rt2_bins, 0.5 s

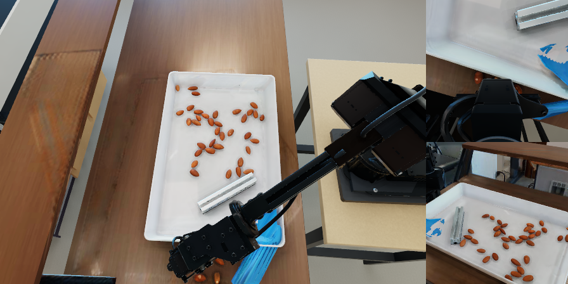R 345 215 19, 1 0 -100, -95 -32 -1, 9. Camera 320 241 541, 2 -44 -90, -100 -4 0

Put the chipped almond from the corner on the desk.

0 128 128 128 128 128 128 243
